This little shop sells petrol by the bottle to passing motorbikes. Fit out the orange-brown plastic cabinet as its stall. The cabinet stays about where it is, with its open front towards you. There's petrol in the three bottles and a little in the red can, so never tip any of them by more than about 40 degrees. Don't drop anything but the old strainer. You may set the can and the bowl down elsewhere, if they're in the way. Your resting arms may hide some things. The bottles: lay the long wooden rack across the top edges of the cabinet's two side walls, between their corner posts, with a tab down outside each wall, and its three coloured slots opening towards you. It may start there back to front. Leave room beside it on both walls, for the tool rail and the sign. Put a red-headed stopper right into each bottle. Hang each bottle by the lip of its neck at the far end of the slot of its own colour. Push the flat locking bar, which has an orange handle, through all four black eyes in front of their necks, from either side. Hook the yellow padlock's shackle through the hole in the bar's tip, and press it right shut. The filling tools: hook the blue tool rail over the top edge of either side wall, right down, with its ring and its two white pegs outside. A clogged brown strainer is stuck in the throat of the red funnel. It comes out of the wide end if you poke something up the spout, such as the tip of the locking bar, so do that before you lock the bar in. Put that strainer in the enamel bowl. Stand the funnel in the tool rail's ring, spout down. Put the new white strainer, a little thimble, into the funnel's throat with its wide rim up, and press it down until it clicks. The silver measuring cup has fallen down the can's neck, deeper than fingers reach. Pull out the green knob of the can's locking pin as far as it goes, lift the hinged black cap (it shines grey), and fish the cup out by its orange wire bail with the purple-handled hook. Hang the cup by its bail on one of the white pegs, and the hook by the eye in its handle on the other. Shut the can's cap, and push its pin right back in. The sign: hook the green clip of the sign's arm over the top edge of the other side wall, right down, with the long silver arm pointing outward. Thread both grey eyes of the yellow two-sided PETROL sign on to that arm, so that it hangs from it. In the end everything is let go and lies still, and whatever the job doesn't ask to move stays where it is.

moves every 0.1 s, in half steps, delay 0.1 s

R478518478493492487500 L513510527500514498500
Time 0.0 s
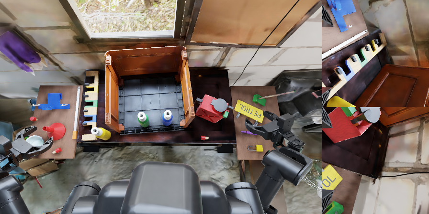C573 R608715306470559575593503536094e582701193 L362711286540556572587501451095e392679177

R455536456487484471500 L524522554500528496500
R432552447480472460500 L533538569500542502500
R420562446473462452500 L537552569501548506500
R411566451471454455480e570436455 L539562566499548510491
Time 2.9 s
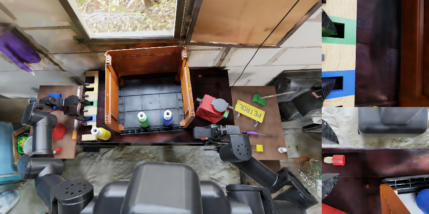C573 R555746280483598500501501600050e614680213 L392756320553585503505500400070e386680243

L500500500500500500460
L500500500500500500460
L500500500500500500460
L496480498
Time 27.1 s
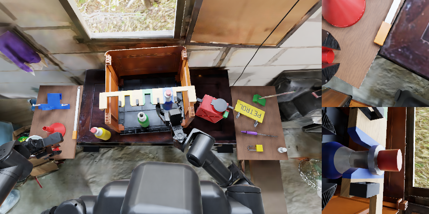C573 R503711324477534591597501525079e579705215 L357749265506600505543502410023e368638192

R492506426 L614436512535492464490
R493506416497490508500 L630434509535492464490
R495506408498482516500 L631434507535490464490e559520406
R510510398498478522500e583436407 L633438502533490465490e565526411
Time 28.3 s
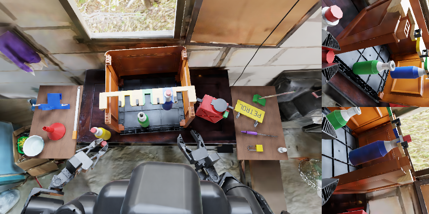C573 R528717284462521590591529531063e610672181 L433712272555547569572515433023e400648152

R630546517500556476486 L623442558527486467490e535586505
R619532522501558474481 L614444573525488467490
R617526526503558472486 L611448579523490468490
R610500529513560473491e411560471 L600454592521490470490
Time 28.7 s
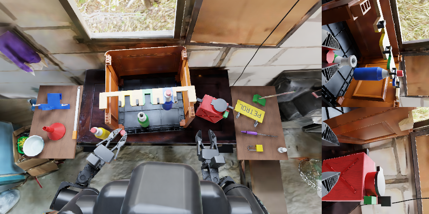C573 R554724288505522597599512493042e600675172 L456702285554522581581510443023e406665155

R604482530519560470500e400568482 L591460599519490472490
R571470523522540480500 L565480584516494478490
R540462520525520489500 L545496562512496483490
R519480510514508495500 L518506534505498491490
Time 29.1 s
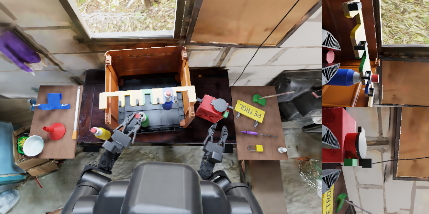C573 R571719293539504592592500461036e586686169 L472697302551503586586501449023e412687167

R506500503 L507502511
R502506500
R502506500
R502506500
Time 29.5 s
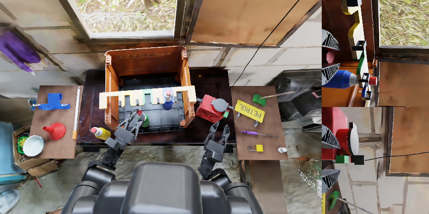C573 R572717294541500591591500459036e585687170 L473697305551500586586500449023e414691170

R502504500
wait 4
L500506500
L502514502
L502518502
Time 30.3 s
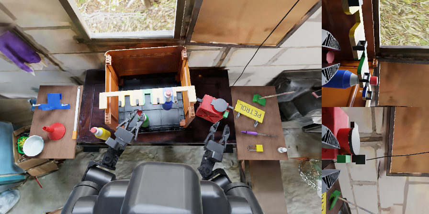C573 R573718294541500591591500459036e585688170 L473698305551500586586500449023e414691171

L500518500
L500518500e489500507
L500518500e487500507
L500516500
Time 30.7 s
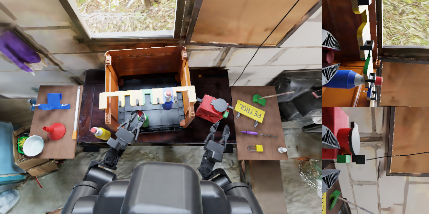C573 R573718294541500591591500459036e585688170 L473701305551500586586500449023e414691171

L498514500
L498512500
L500512500
L500512502
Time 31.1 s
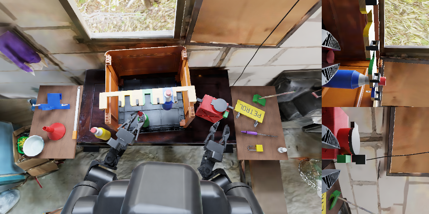C573 R573718294541500591591500459036e585688170 L473704304551500586586500449023e413691172

L500510502
L500506500
L500506500
L500504500e492498503
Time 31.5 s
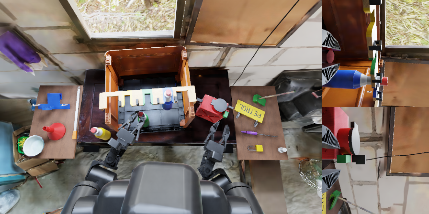C573 R573718294541500591591500459036e585688170 L473705305551500586586500449023e413692172

L500504500e490498503
L498504500
L498504500
L498504500
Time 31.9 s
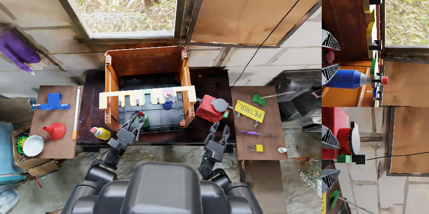C573 R573718294541500591591500459036e585688171 L474705305551500586586500449023e412692173

L498504500
L498504500
L498504500
L500504500
L500504500
R508500517500502500500 L500504500498500500514
R516498537500506498500 L500504500498500500514
R519494546 L500502500498500500512
R519496546 L500496500500500500505
R515498533 L485494475
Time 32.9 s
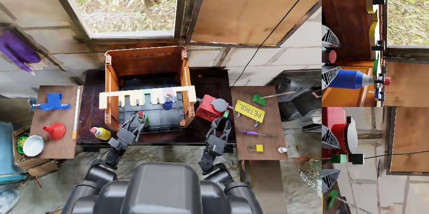C573 R576718301544500590590499456036e584691174 L473706305551501586586500449034e412691172

R510498521 L469494449
R503500510500498500464 L482530458496488502524
R500498504500498500464 L502560482492474503524
R500498500500500500474 L514600499492474501540
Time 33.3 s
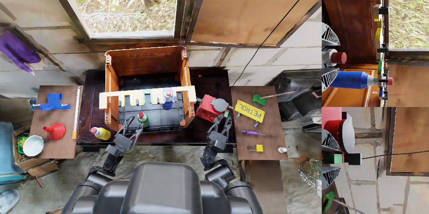C573 R578718305544500590590499456022e584692177 L469710298545503589589501455046e413687167

R500498500500500500484e491502495 L511628509492476501532
R500498500500500500484 L508612517494480501523e526542540
R500500500500500500484 L512578517496486500510e504534542
R495500490 L509534511
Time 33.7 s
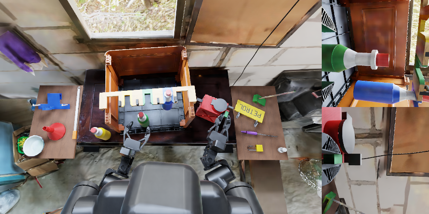C573 R578718305543500590590499457017e584692176 L470732300529508595596500471083e422693170

R490498481 L506506503
R487498475 L502492502e475502513
R487500475 L502494502e469500515
R492500485500500500518 L506492501
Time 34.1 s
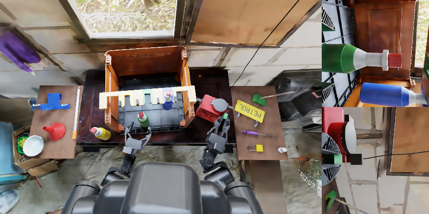C573 R576718301543500590590499457017e583691174 L471736301528509596596500472085e420695173

R495498492500500500518 L504494502
R498498496500500500515 L502494502
R498498498500500500506 L502494502e483500510
R488500481 L502494502e481500512
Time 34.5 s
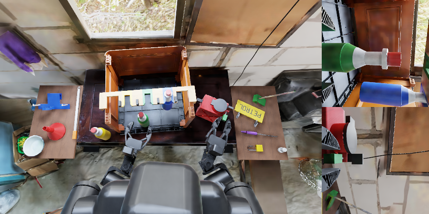C573 R576717300544500590590499456032e583690173 L471736301528509596596500472085e418695175

R480498464 L504494502
R473502454 L504494502
R473502454 L502494502
R486492465501480508500 L502494502
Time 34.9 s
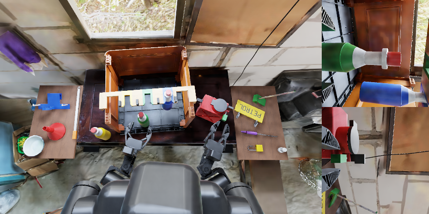C573 R572717293544500590590499456033e584687170 L471736301528509595596500472085e416695176

R499480474499460514500 L502494502
R514464480499444514500e618390492 L502494502
R516456480498436516500e628368515 L500494500e489500507
R521456486495436515500 L500496500e489500507
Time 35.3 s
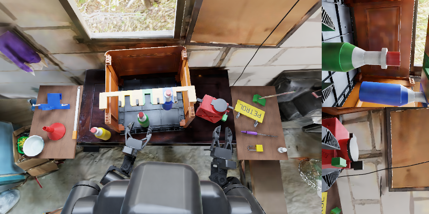C573 R572713289514503599599510486033e600672169 L471735301528509596596500472085e416696176

R515460492493436513500
R512472499493440507500
R512484503494444505500
R513492509496452502500e532446561
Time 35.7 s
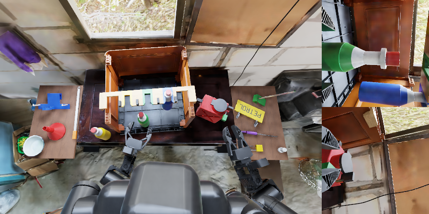C573 R576705288469506595594519529033e622647184 L471735301528509596596500472085e415695177

R515498513498456500500e516468539
R520500520500458500500
R523502526504456500500
R530510533510456497500
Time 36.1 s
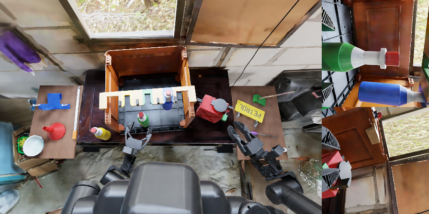C573 R579704291439506579578522558033e627641197 L471735301528509596596500472085e415695177

R537516543514456497500
R534524541516462494500
R530528535516468494500
R523536524516470494500
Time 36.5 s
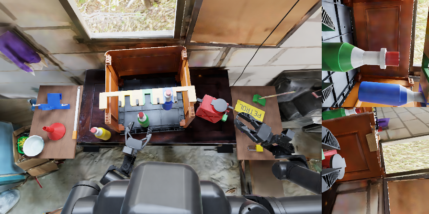C573 R586705300420498560559513580033e628645223 L471735301528509596596500472085e415695177

R521532524518474496500
R512522521516482498500
R506514516514488501500
R503508508508492499500
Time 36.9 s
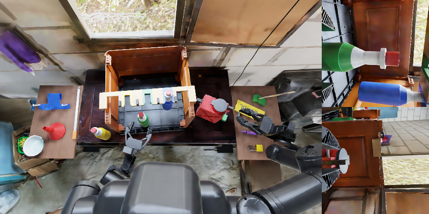C573 R590710305411493545545502589033e622654239 L471735301528509596596500472085e415695177

R498504502
Re503504490
R500502496
R504502498
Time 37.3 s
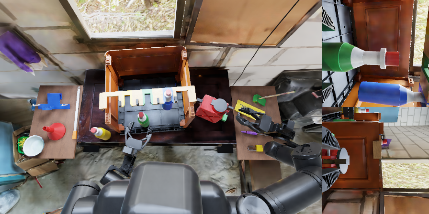C573 R590710306410492543543500590033e621657240 L471735301528509596596500472085e415695177

hold
hold
hold
L505500514
L509500527
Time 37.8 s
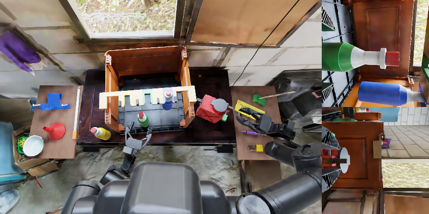C573 R590710306410492543543500590033e621658240 L472735301528509596596500472085e415696177

L512502535
L511506533
L509506525
L506504519
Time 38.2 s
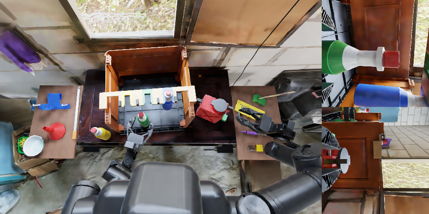C573 R590710306410492543543500590033e621658240 L473735308528508596596500472085e417699181

L505504510498500500460
L502504504498500500460
L502502500500500500460e487500509
L502502500500500500460e485500510
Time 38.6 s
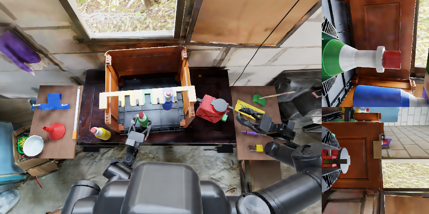C573 R590710306410492543543500590033e621658240 L474735309528509596596500472057e417700182

L502502500500502500460
L500502500500500500460
L500484500500500500460
L500466500
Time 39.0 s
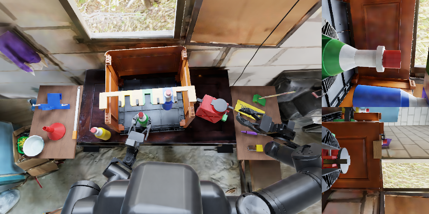C573 R590710306410492543543500590033e621658240 L474735309528509596596500472054e415699183

L500452500
L498450500
L515444490509504507490
L530436481517508512490
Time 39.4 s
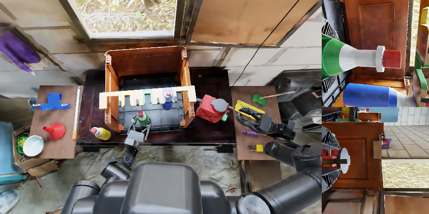C573 R590710306410492543543500590033e621658240 L475727309529509595596501471054e413698182

L548426481506522501490
L555418488491534489490
L539420506493530493490e473494515
L520436520498520498490e486504522
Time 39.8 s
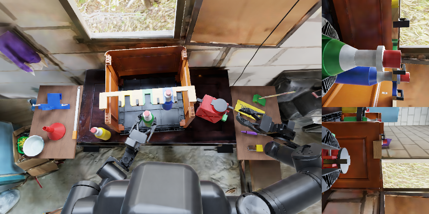C573 R590710306410492543543500590033e621658240 L484714306545509589589500455054e408695182

L504464518500508500490
L499478508
L500494502
L500496502
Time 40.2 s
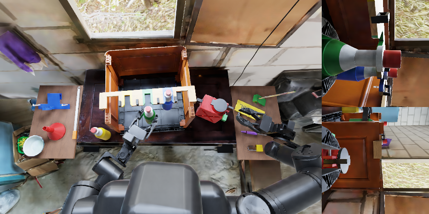C573 R590710306410492543543500590033e621658240 L486709308550510586586500450054e406696185

L500494502
L500494502
L500494502
L500494502
L500494500
L500496500
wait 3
R485498514 L499498514
R471496527500498502500 L499498528
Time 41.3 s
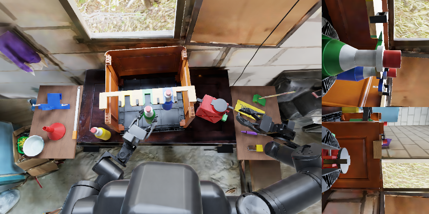C573 R590710306410493543543500590033e621658240 L486708308550509586586500449054e406696185

R455494529 L496498539
R450496525 L494498541
R463496514 L494500543
R475496509e500504496 L496500543
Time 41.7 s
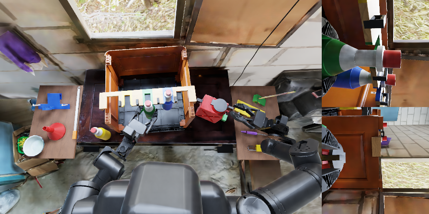C573 R583710311410492543543500590033e620657243 L486708315550509586586500449054e408699190

R488498503500498500467e503506490 L496500541
R500498502500500502467 L496498541
R500500500500500500476 L495502533
R500502502500500500490 L496502522
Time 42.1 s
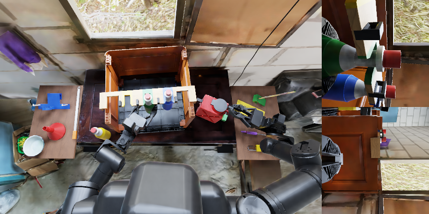C573 R580709312410491542542500591010e620657242 L485708323550509586586500449054e410702196

R500502502500500500490 L497510510
R500502502500500500490 L498514504
R498496502497502494490 L498510502498500500527
R498492502495502488490 L500504500498500500527
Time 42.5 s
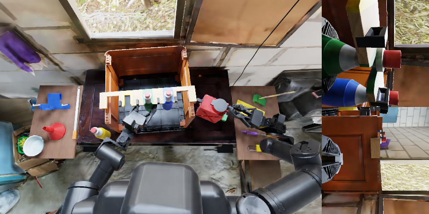C573 R580709312409492542542500591010e620656242 L485709325550509586586500450054e411703197

R496486502490500481490 L500504500500500500524
R494482503488500477490 L500506500500500500512
R492478505487500475490e532440434 L485508475
R490476505487500473490e528452417 L473504452
